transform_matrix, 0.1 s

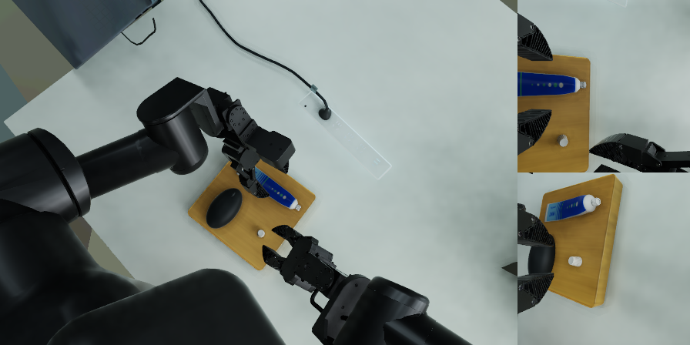R 213 77 124, -7 54 -84, -94 -32 -13, 31. L 296 180 124, 11 -49 -86, -98 -22 0, 57. Camera 142 43 957, 16 20 -97, 77 -64 0
right matrix: 0.334 -0.940 -0.070 0.213 -0.777 -0.317 0.543 0.077 -0.533 -0.127 -0.837 0.124; gripper: 0.031
left matrix: 0.187 -0.976 0.107 0.296 -0.843 -0.216 -0.492 0.180 0.504 0.002 -0.864 0.124; gripper: 0.057

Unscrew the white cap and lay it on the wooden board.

done
